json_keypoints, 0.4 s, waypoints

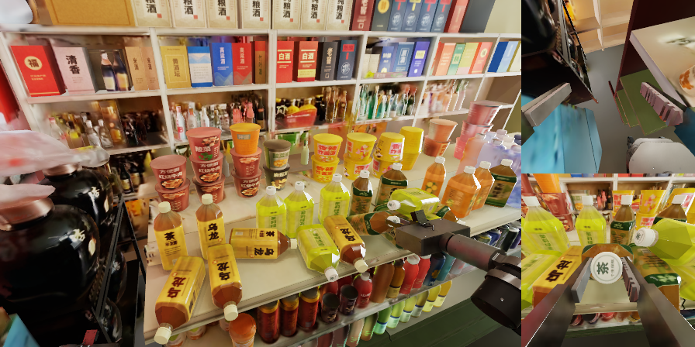R 623 -409 156, 92 23 -32, 24 -97 0, 30. L 505 436 -160, 73 2 -68, 1 -100 -2, 78. Base. Camera 68 0 604, 89 -4 -46, -4 -100 0
{"right": {"points": [512.9, -437.2, 193.9, 617.1, -385.2, 155.7, 629.3, -433.7, 155.6]}, "left": {"points": [416.5, 433.6, -78.9, 504.9, 387.3, -161.4, 504.2, 485.0, -159.2]}, "base": [0.0, 0.0, 0.000]}

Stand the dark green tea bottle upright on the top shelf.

{"right": {"points": [558.3, -428.3, 241.1, 666.2, -391.3, 202.6, 671.0, -410.8, 202.6]}, "left": {"points": [416.4, 433.8, -78.9, 504.7, 387.4, -161.5, 504.1, 485.1, -159.3]}, "base": [0.0, 0.0, 0.001]}
